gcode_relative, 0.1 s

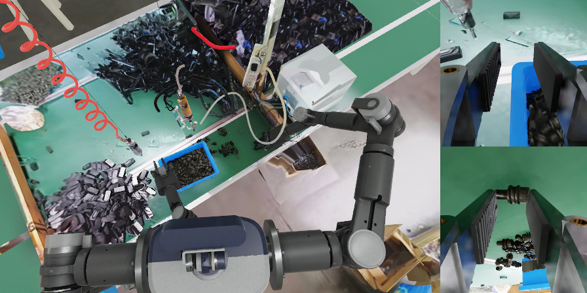R 492 -239 22, 1 59 -81, -99 12 8, 24. L 403 224 118, 77 35 -54, 37 -93 -6, 28. Camera 13 -36 1282, 36 -1 -93, -6 -100 -1

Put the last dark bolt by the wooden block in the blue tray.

T1 G91 G1 X-31.8 Y29.7 Z19.4 A5.9 B6.3 C-4.5 S7.4
T2 G91 G1 X0.0 Y0.0 Z0.0 A0.0 B0.0 C0.0 S29.9
